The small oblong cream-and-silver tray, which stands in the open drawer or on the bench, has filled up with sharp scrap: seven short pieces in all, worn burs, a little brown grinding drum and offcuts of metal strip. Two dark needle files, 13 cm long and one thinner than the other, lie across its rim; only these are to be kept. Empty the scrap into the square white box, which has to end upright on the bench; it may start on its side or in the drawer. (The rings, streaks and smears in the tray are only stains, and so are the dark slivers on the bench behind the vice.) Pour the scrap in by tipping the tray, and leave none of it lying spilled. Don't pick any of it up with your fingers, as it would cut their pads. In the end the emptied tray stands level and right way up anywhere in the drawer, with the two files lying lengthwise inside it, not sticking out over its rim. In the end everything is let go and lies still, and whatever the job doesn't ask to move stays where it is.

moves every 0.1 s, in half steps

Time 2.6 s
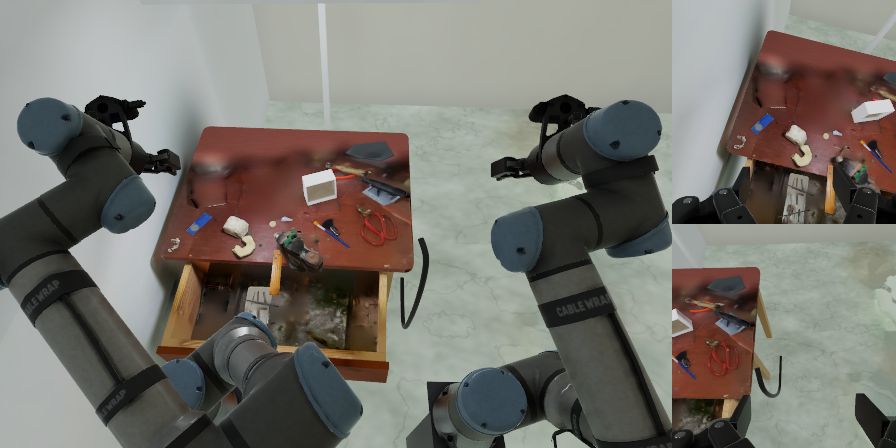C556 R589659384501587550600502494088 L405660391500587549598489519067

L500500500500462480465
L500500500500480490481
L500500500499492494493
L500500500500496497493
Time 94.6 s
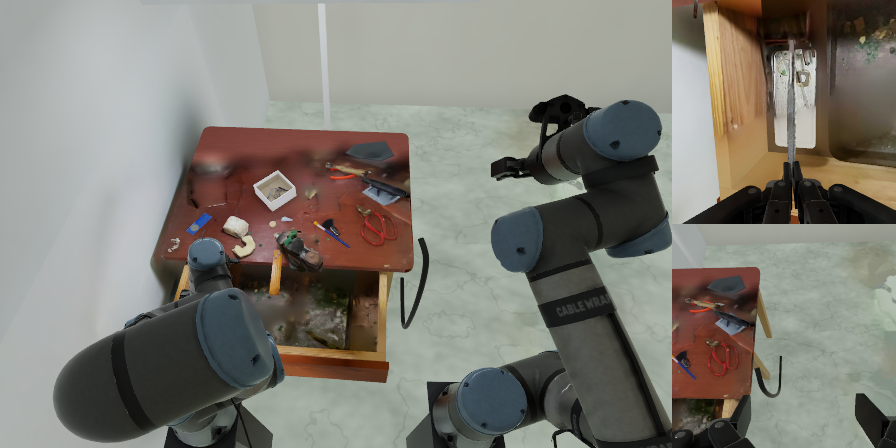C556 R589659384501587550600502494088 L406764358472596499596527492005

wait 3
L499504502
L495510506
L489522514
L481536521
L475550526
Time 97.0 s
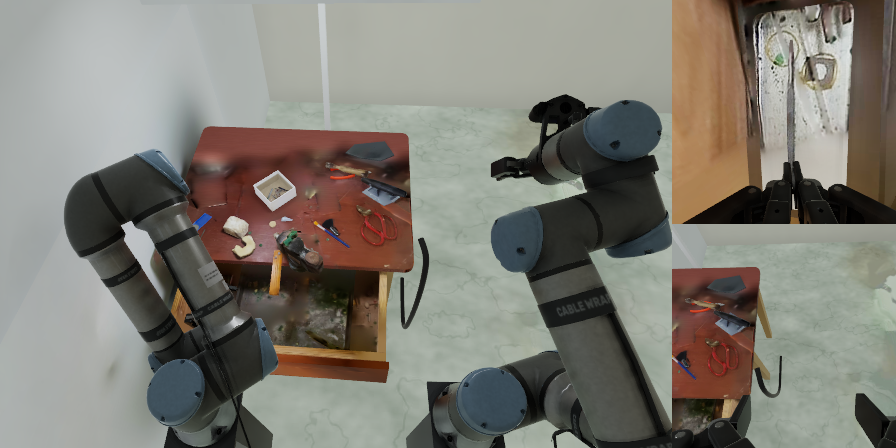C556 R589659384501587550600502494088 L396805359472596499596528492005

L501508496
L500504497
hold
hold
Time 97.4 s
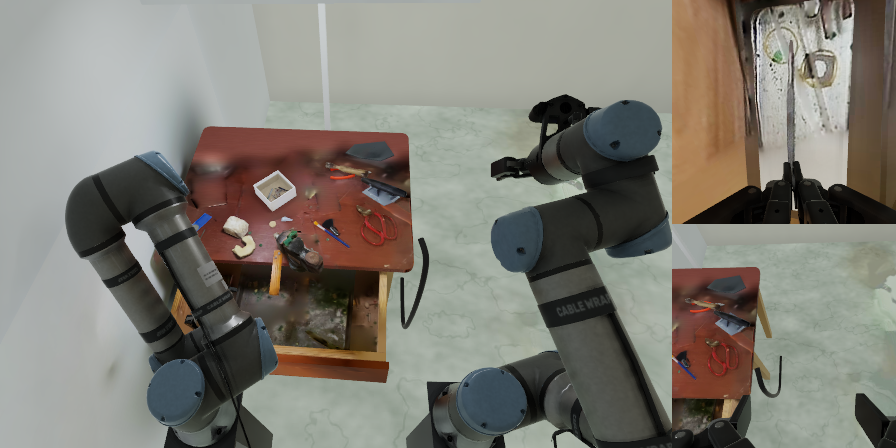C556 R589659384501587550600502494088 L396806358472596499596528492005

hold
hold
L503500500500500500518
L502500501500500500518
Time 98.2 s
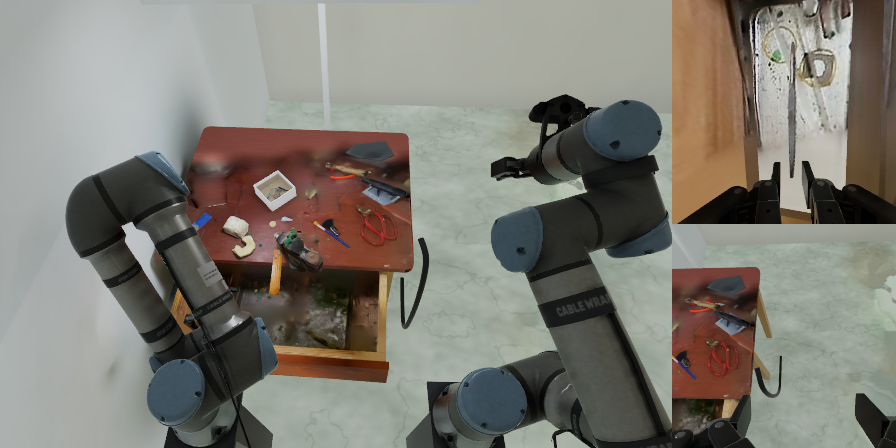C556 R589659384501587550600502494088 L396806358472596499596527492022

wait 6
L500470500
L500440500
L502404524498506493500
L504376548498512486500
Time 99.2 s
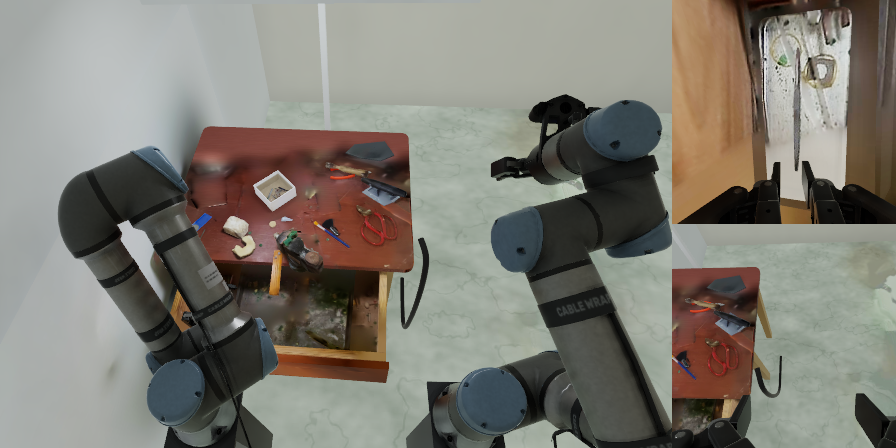C556 R589659384501587550600502494088 L396800359473596499596527491022

L505358569497516478500
L507346583498520473500
L506376568499516479500
L505368572500516477500
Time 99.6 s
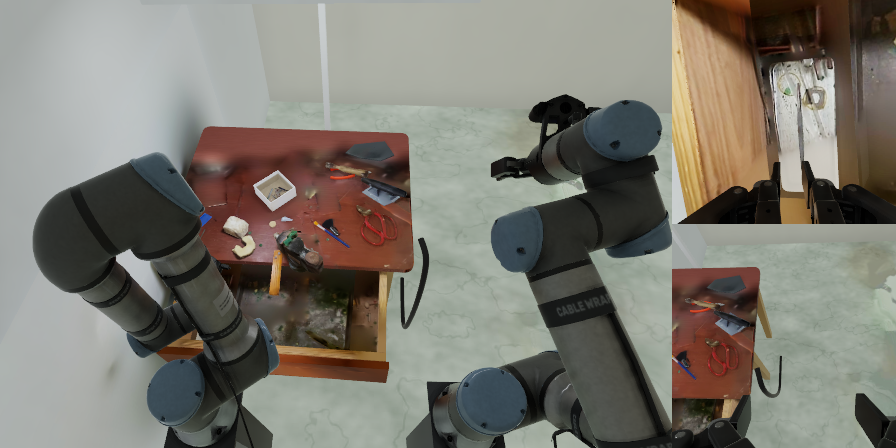C556 R589659384501587550600502494088 L396785368482598499597518484022

L506362578498518476500
L504350586498520473500
L505342592499520472500
L504374571500516477500
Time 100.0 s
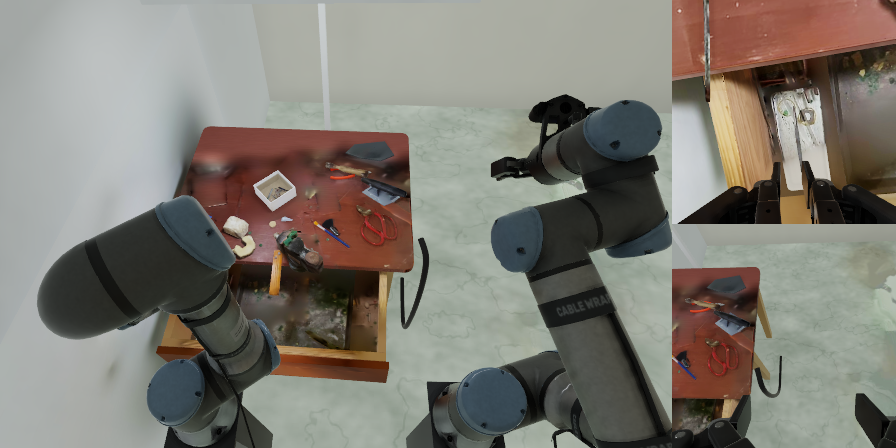C556 R589659384501587550600502494088 L397769378492600500597508477022

L504410548499510484500
L502446527499506492500
L502472514
L501486508
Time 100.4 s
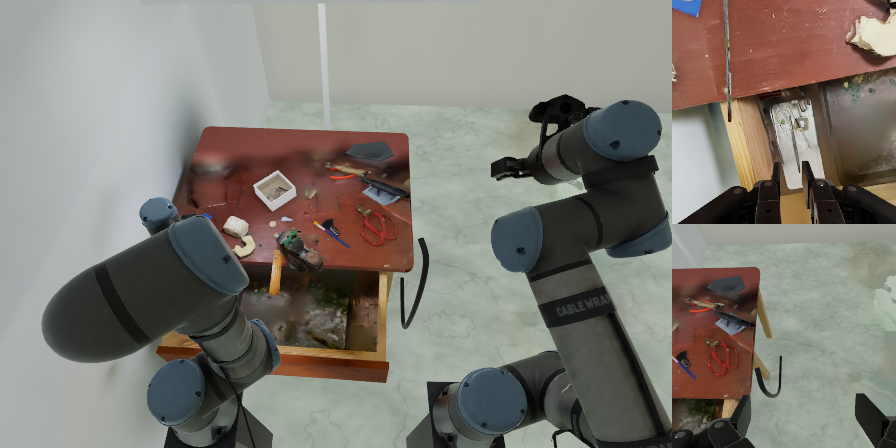C556 R589659384501587550600502494088 L397760382497600499596503474022

L502492504
L500496503
hold
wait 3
L476492532501502498500
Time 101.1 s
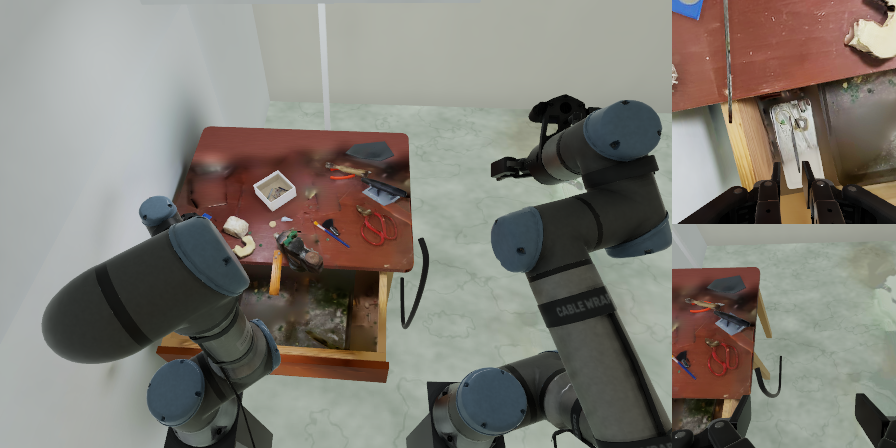C556 R589659384501587550600502494088 L397760382497600499596502473022

L431486590501502496500
L406486617502504494500
L417490602502502494500
L440496572
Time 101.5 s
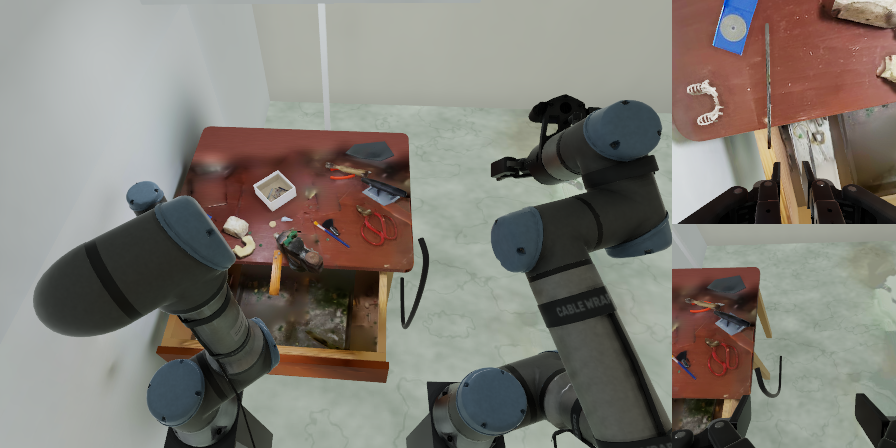C556 R589659384501587550600502494088 L388758393499600500596501472022

L466500542
L483500519
L493502510
L498502503
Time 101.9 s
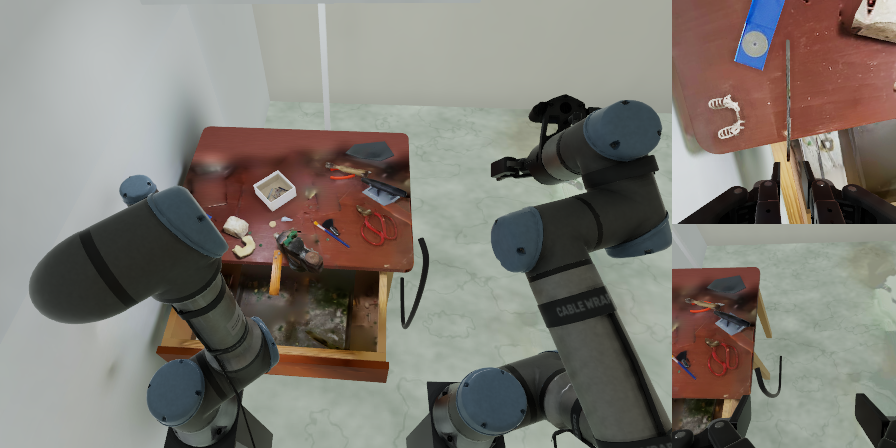C556 R589659384501587550600502494088 L385758397500600501596500472022

L499502502
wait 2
L500520500498494499500
L500554500498484499500
L500570500500478500500
L501562498500480500500
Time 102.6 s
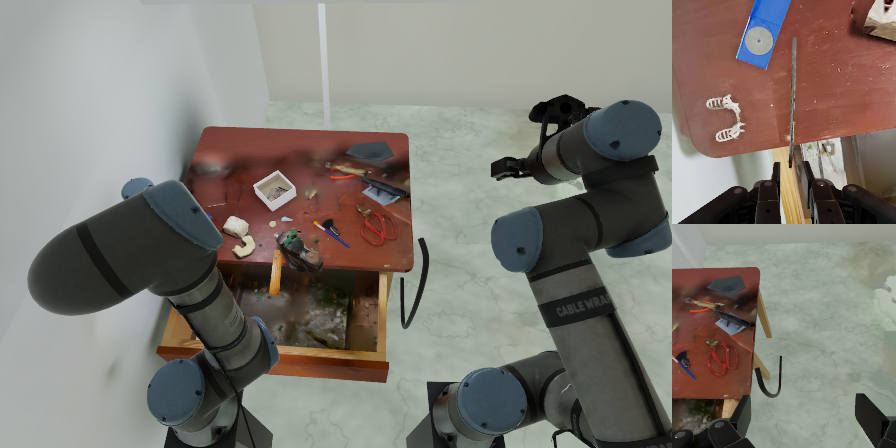C556 R589659384501587550600502494088 L385762398500600500597500477022

L501546498500486500500
L501526498500492500500
L501514498
L501508498
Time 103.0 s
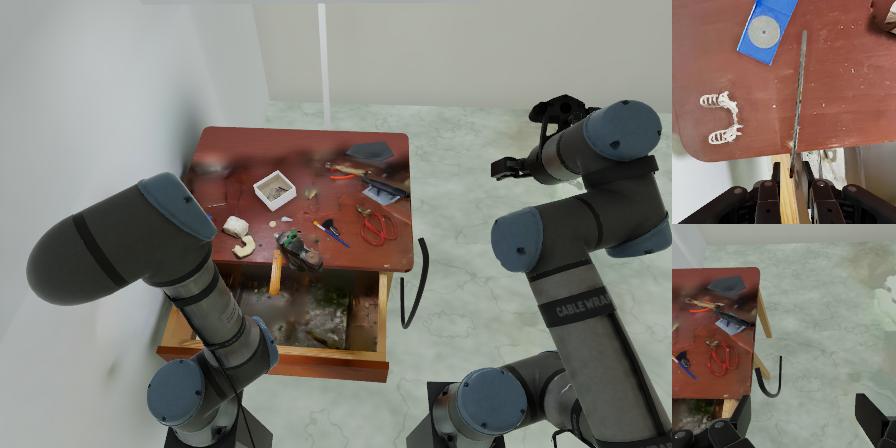C556 R589659384501587550600502494088 L385766398500600500598500481022

L501504498
L501504498
hold
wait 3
L501500498500500500478
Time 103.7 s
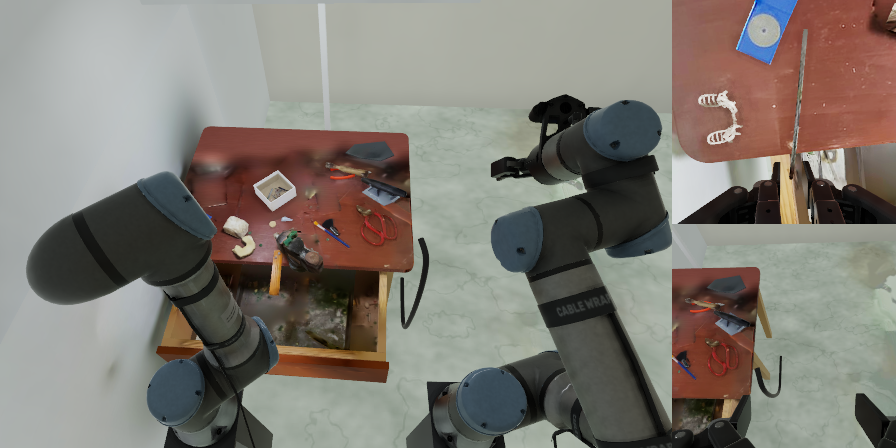C556 R589659384501587550600502494088 L385767397500600500598500481022

L501500498500500500478
L501500498500500500478
hold
L500500500500500500491
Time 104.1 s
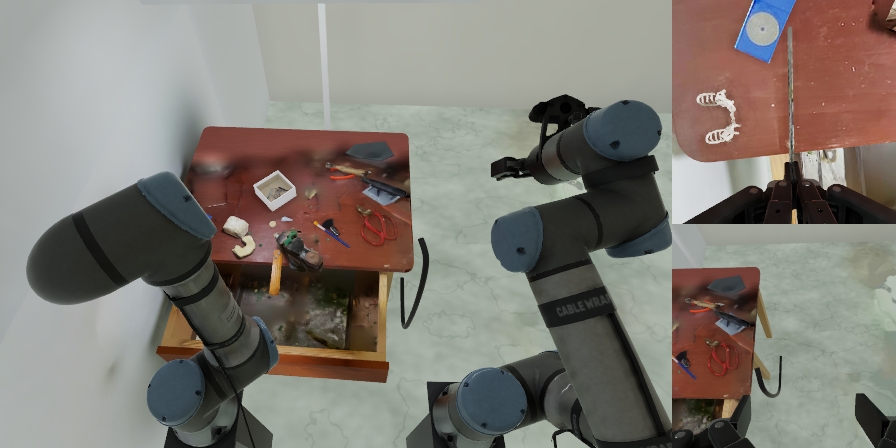C556 R589659384501587550600502494088 L385767397500600500598500481003

hold
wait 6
L500468500
L500438500
L507422478499494514498
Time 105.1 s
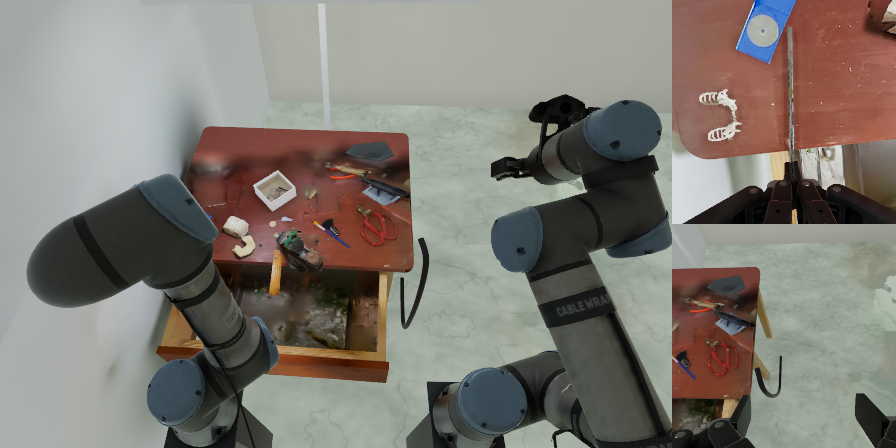C556 R589659384501587550600502494088 L385764397500600500598500481003

L514416455501488528498
L514436455501488528498
L514460463501490521498
L508478476500494513498
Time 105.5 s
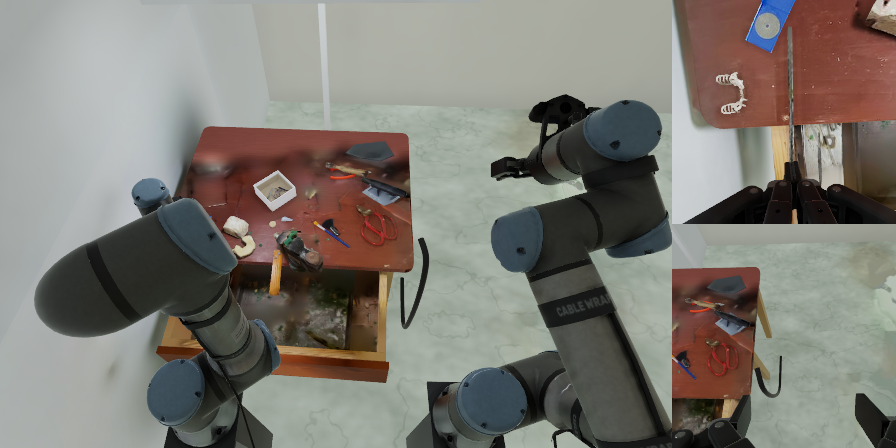C556 R589659384501587550600502494088 L387756393490600500598510486003

L504490488501496506498
L502494494
L502498497
hold
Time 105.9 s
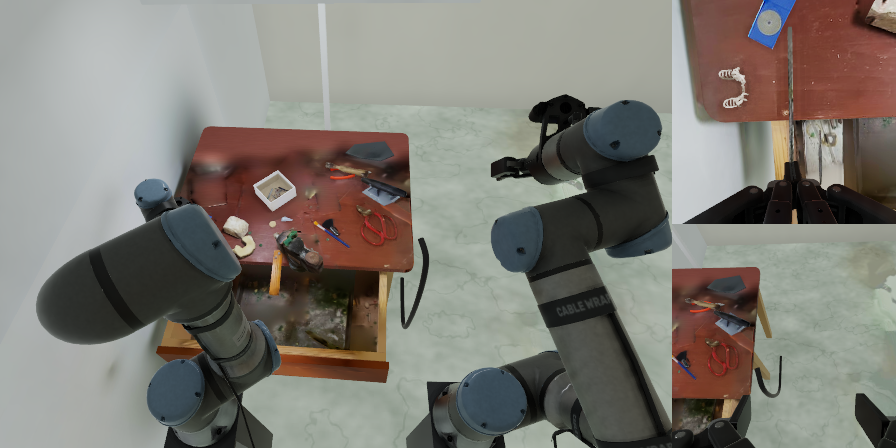C556 R589659384501587550600502494088 L387755392489599500598511487003

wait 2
L508502483500500503498
L528508441500498507498
L552518386501494516498
L576530332501490521498
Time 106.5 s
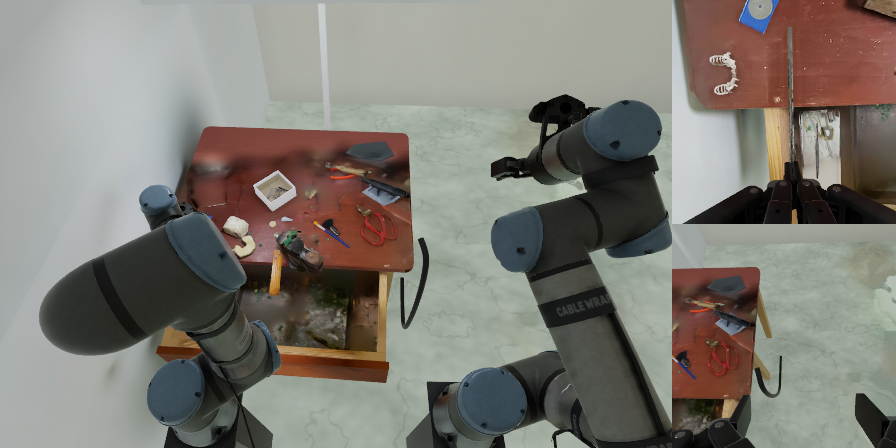C556 R589659384501587550600502494088 L390756385486599500598514488003

L588544296502488527498
L588552290502488527498
L571548322503490522498
L548536375502494517498
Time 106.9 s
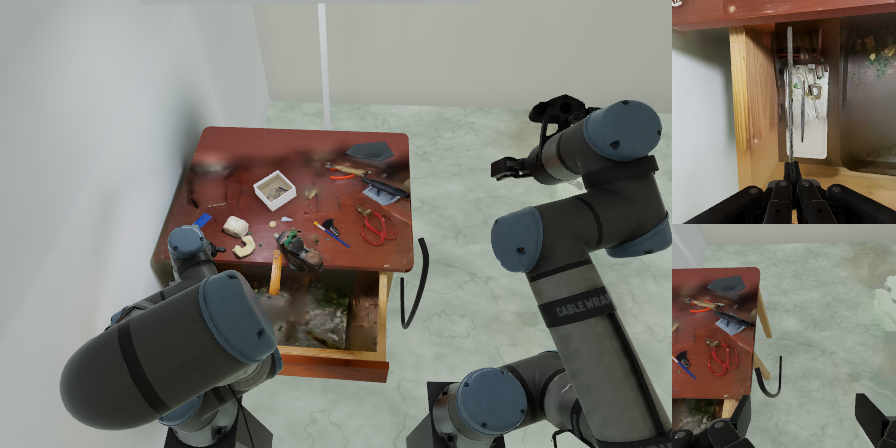C556 R589659384501587550600502494088 L400761362476597500597524493003

L528524423503496510498
L515512461
L506506482
L503502492
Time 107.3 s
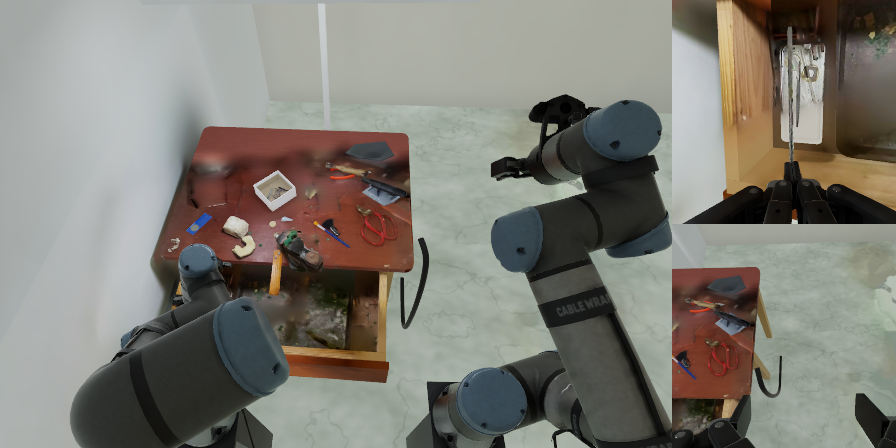C556 R589659384501587550600502494088 L403763355473596500596527494003

hold
hold
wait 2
L499512502
L498524506
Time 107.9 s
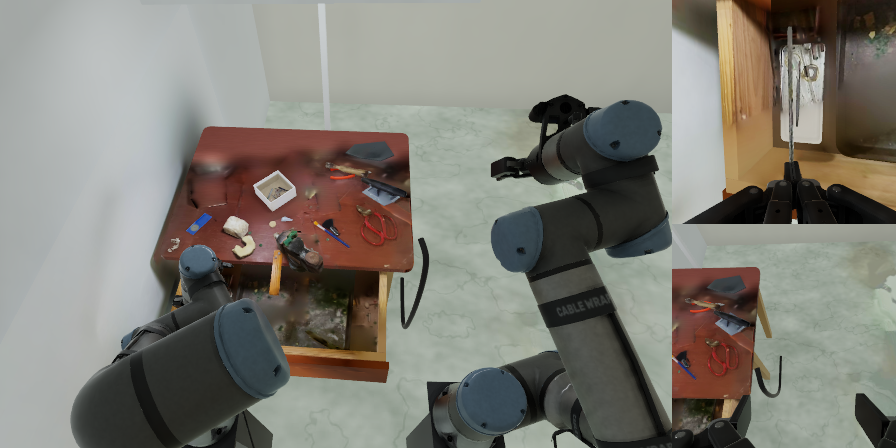C556 R589659384501587550600502494088 L403763355473596501596527494003

L497536508
L498542509497500500498
L498546509
L498548509
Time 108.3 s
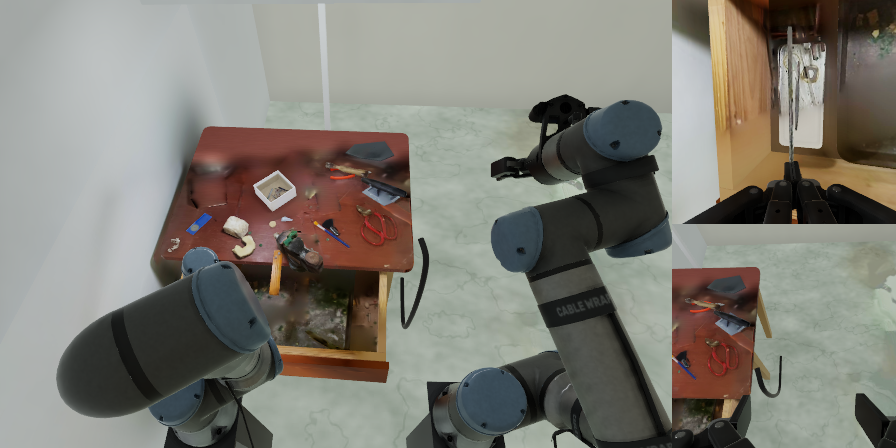C556 R589659384501587550600502494088 L403768356472596500596528494003

L498548509
L498540509
L498540506
L498542506
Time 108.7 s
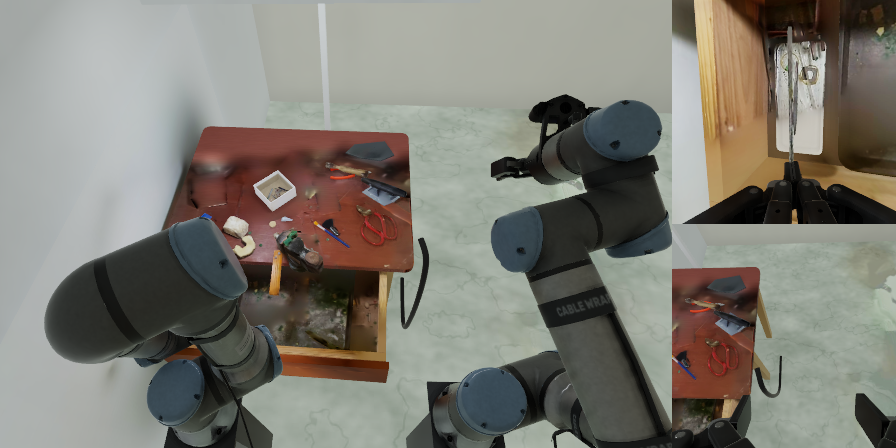C556 R589659384501587550600502494088 L402773357472596500596528494003

L498544506
L498548506
L498548506
L498550506
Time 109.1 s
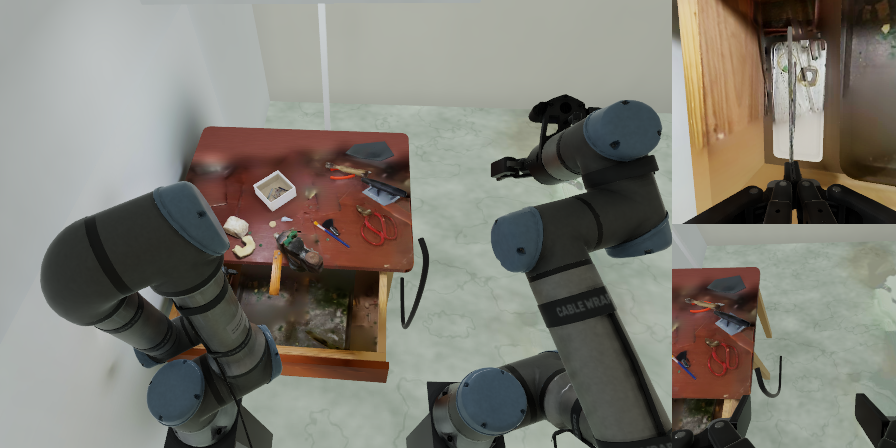C556 R589659384501587550600502494088 L402779358472596500596528494003

L498550506497500500498
L498542503
L498542503
L498542503
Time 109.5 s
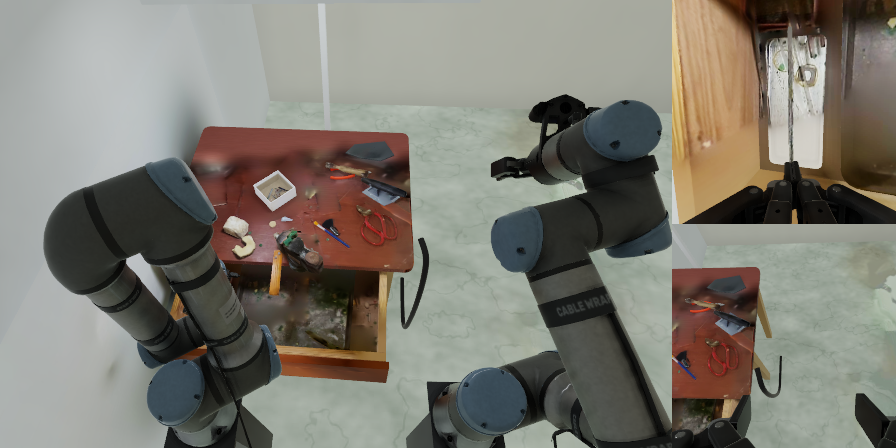C556 R589659384501587550600502494088 L402784358472596499596528494003

L496546502
L496548502
L496550502
L496550502
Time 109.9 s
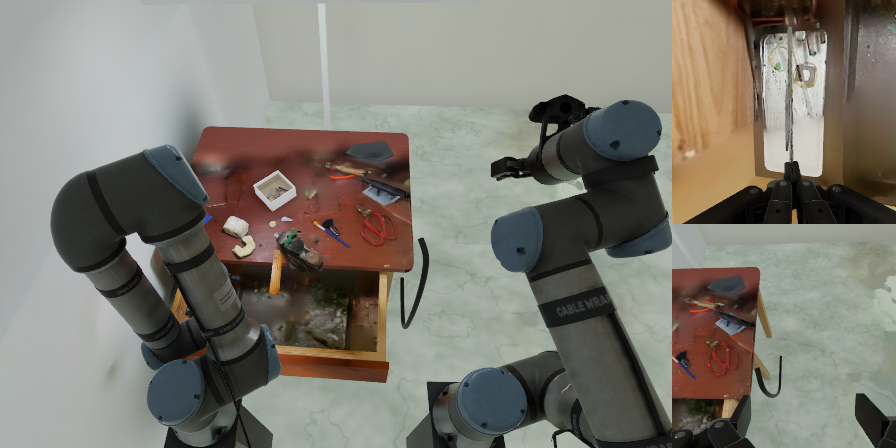C556 R589659384501587550600502494088 L402790358472596498596528494003

L496548502
L497538500
L497536500
L497534500
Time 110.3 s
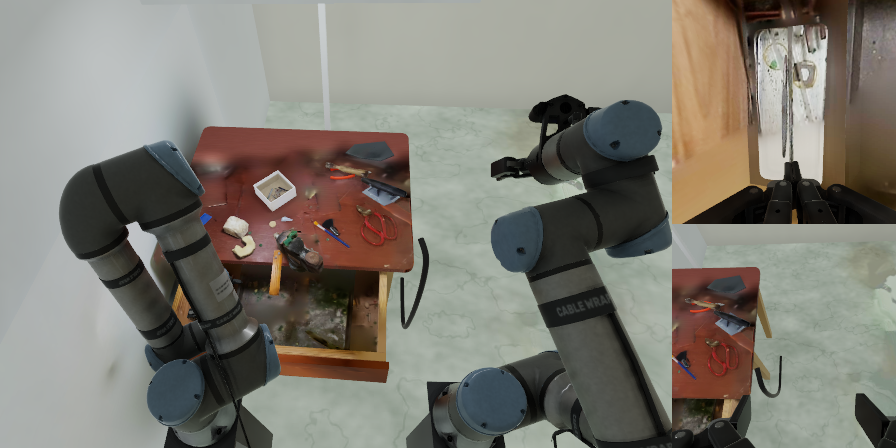C556 R589659384501587550600502494088 L401795358472596498596528494003

L497532500
L497532500
L497530500
L497526500
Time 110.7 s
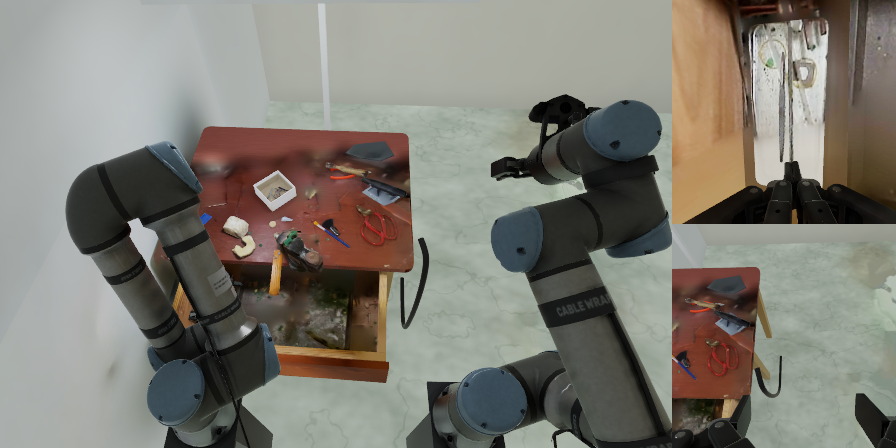C556 R589659384501587550600502494088 L401798358472596498596528494003

L497524500497500500498
L498522499
L498520499
L498518499
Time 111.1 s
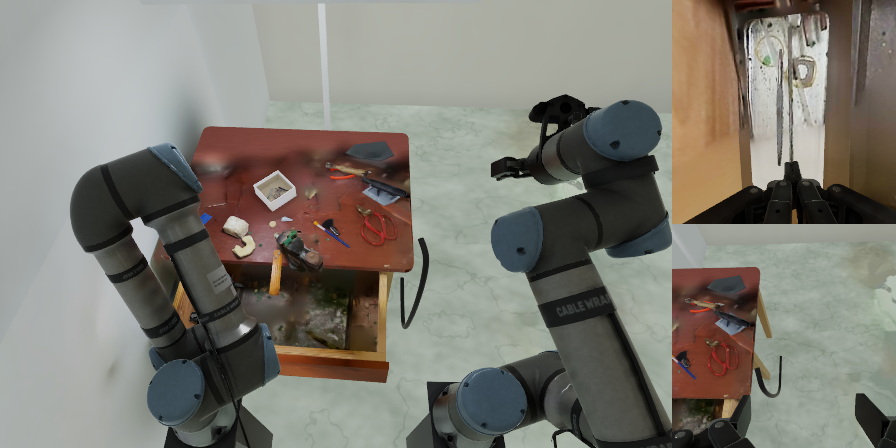C556 R589659384501587550600502494088 L401800358472596498596528493003

L497518500
L497516500
L497514500
L497514500
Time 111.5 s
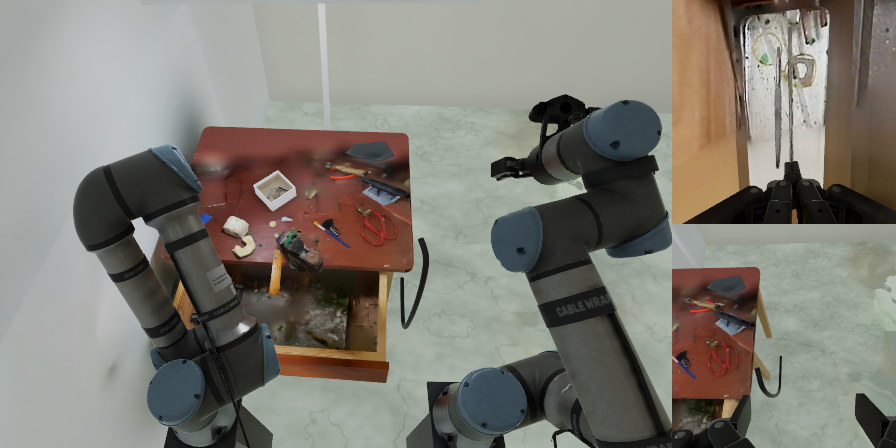C556 R589659384501587550600502494088 L401802358472596497596528493003

L499512502
L499512502
L500510500
L500510500
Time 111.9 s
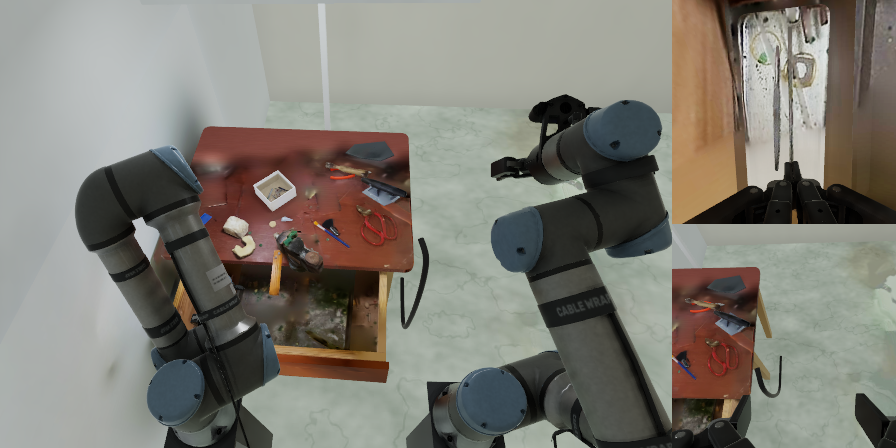C556 R589659384501587550600502494088 L401804358472596497596528493003

L500510500
L499510502
L497510500
L497510500
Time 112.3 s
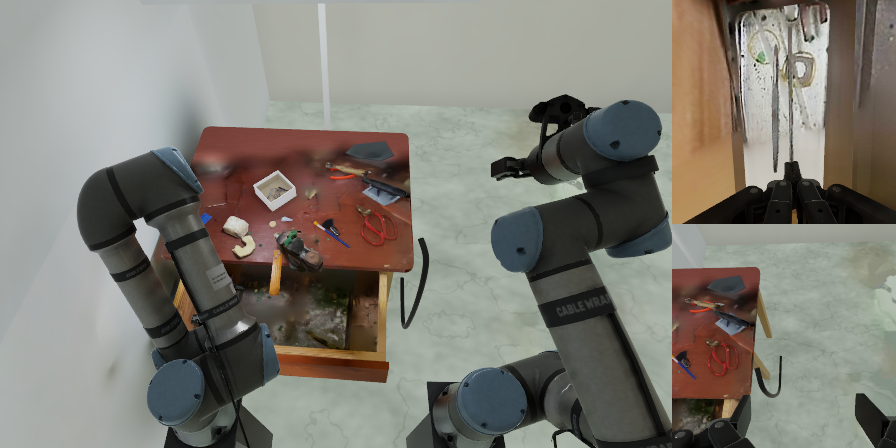C556 R589659384501587550600502494088 L401805358472596497596528493003

L497510500
L497510500
L500508500
L500506500
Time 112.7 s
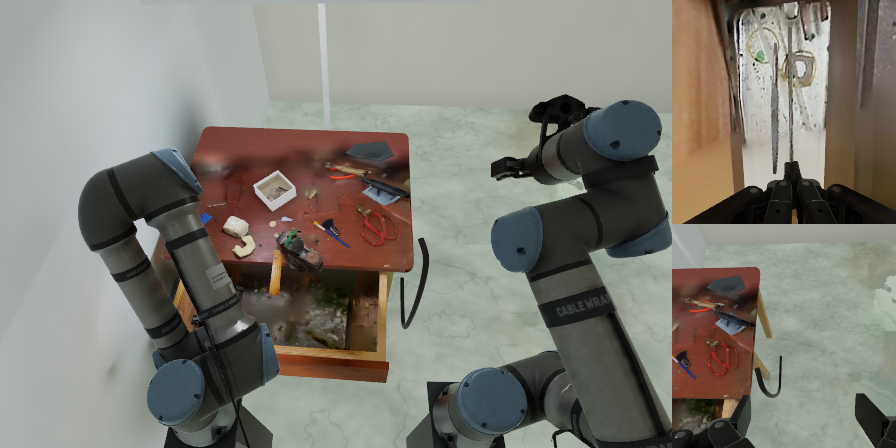C556 R589659384501587550600502494088 L401806358472596497596528493003

L500504500
hold
hold
hold
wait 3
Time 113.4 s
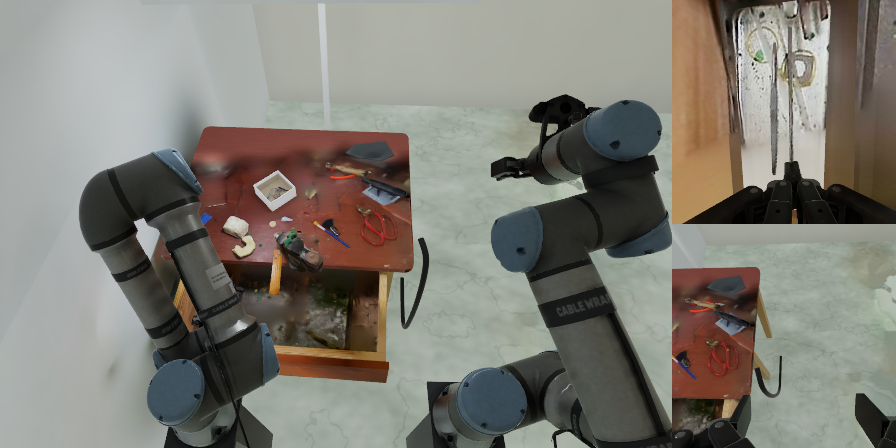C556 R589659384501587550600502494088 L401806358472596497596528493003

L499500502500500500520
L500500500500500500520
L500500500500500500520
L500500500500500500520
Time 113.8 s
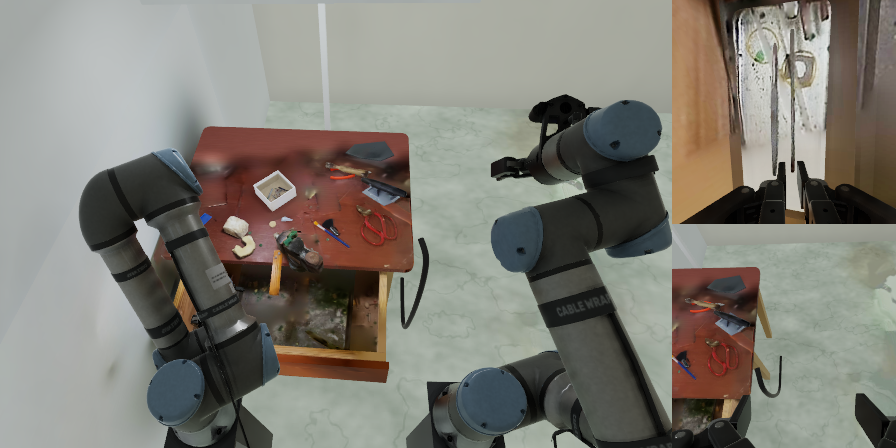C556 R589659384501587550600502494088 L401806358472596497596528493013

L500500500500500500509
hold
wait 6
L505454504501502498500
L508410509
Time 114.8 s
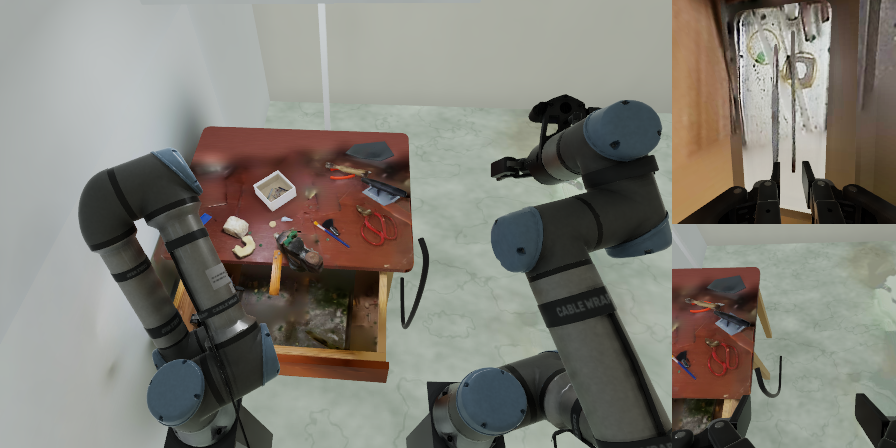C556 R589659384501587550600502494088 L401805358472596497596528493023

L517374518506508492500
L523354525510512487500
L531344532511516483500
L536340535513518480500
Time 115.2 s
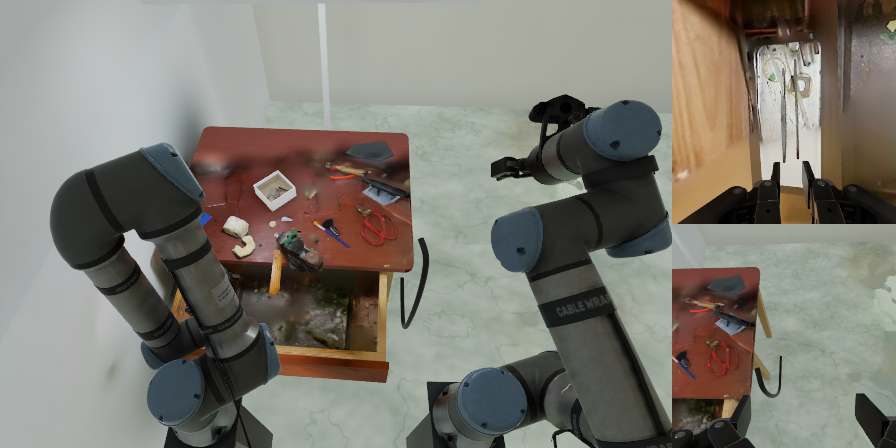C556 R589659384501587550600502494088 L403788362476597502597524490023

L541338539513520480540
L543336543515520481540
L546336548515520481540
L550336553515520481540
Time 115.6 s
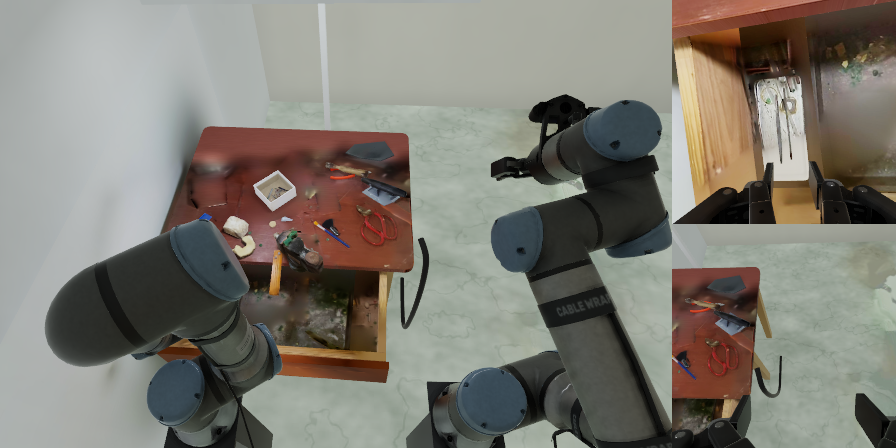C556 R589659384501587550600502494088 L407769367485598509597517483043

L552338557515520481540
L555338560516520479537
L557340561516520479525
L557340564515520481525
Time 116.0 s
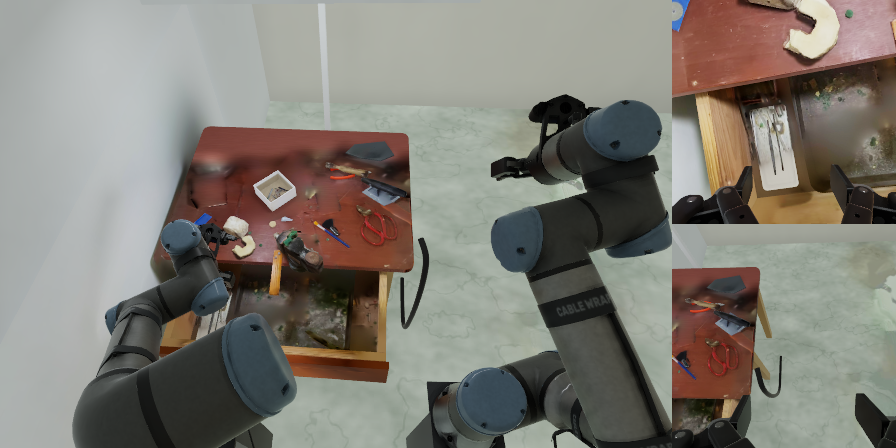C556 R589659384501587550600502494088 L413750375494599516597510476078

L559340565515520481516
L559340565515520481500
L559340565515520481500
L557340567515520481500
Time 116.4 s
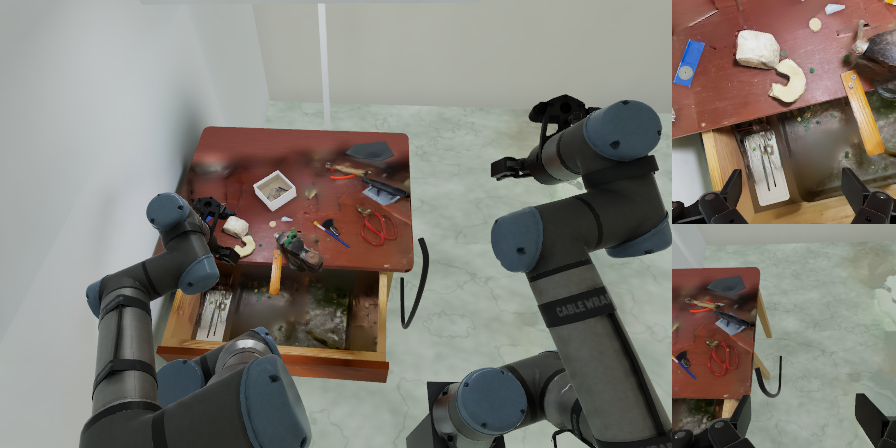C556 R589659384501587550600502494088 L420731383503597522595504469088

L545378550511516486500
L530416533507512490500
L518452519505508494500
L510476507
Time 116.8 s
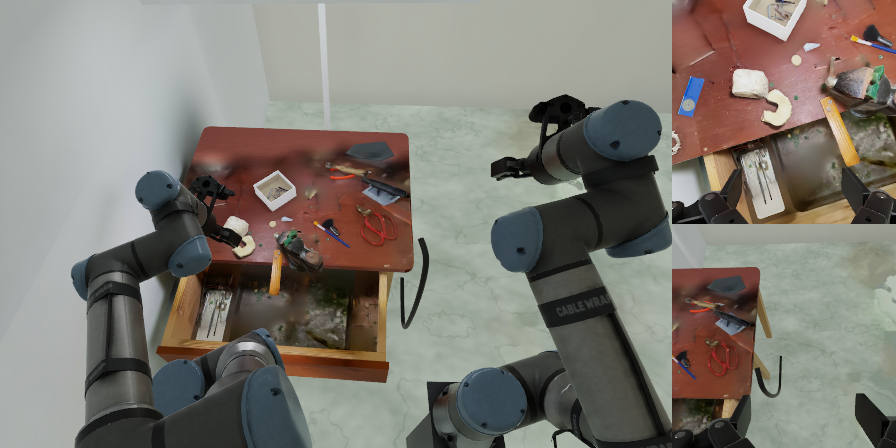C556 R589659384501587550600502494088 L424720388509596525593500464088

L505488504
L502494501
hold
hold
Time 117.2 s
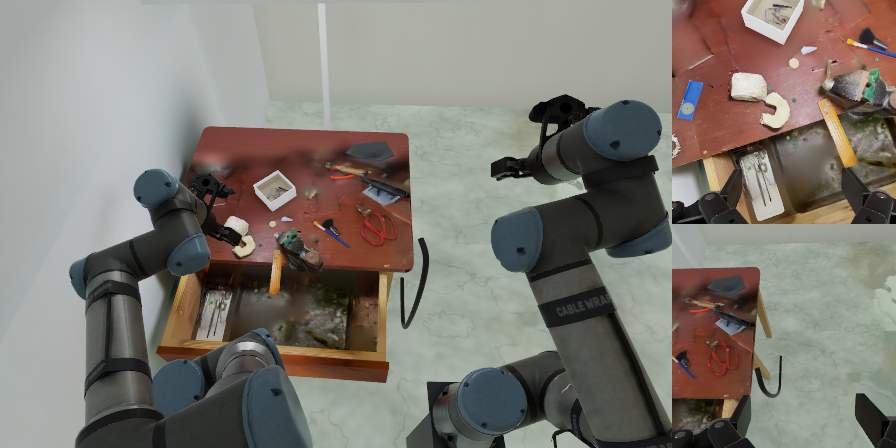C556 R589659384501587550600502494088 L425719388510596526593500463088

hold
hold
hold
hold
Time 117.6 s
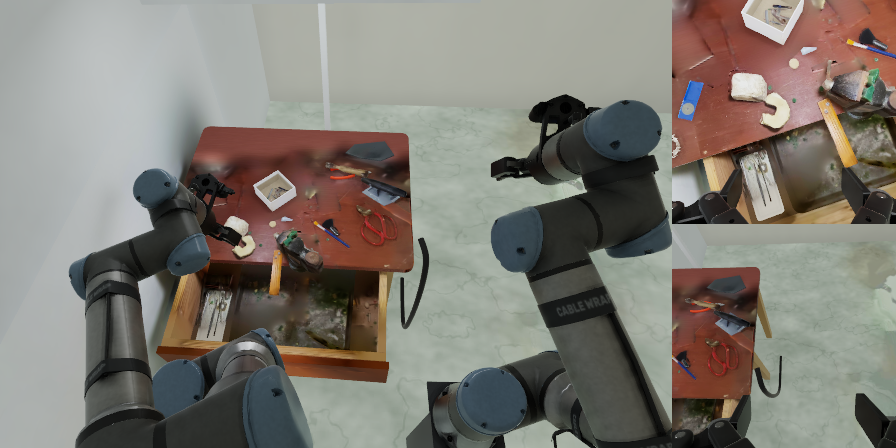C556 R589659384501587550600502494088 L425719388510596526593500463088

hold
hold
hold
hold
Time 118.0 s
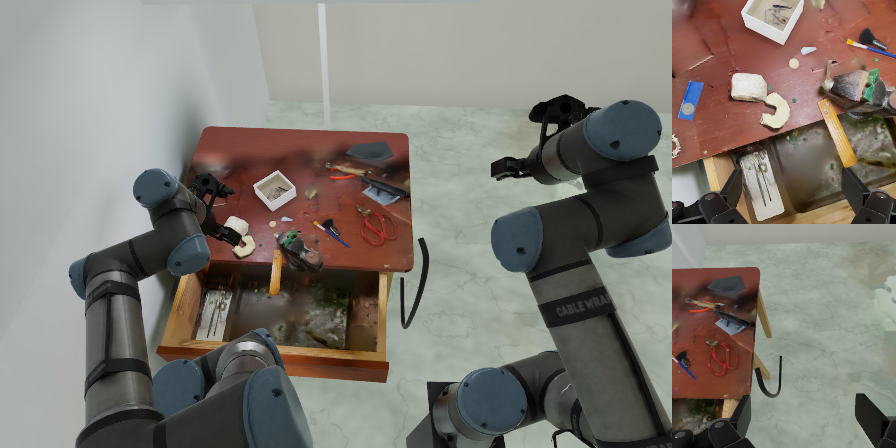C556 R589659384501587550600502494088 L425719388510596526593500463088

hold
hold
hold
hold
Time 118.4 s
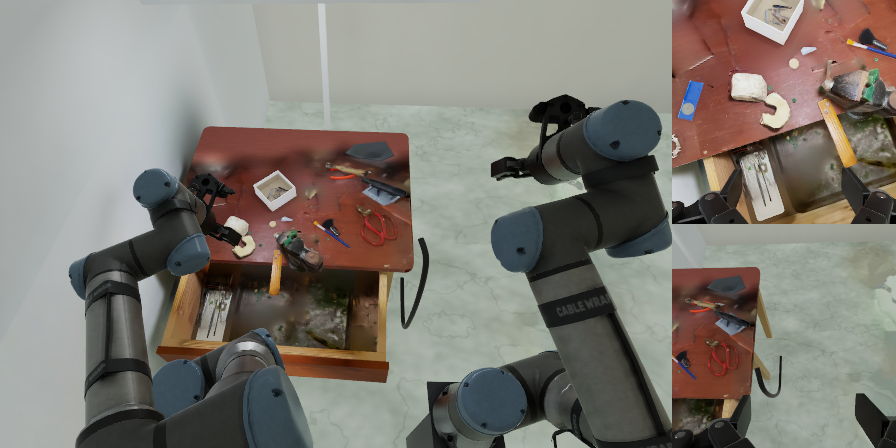C556 R589659384501587550600502494088 L425719388510596526593500463088

done
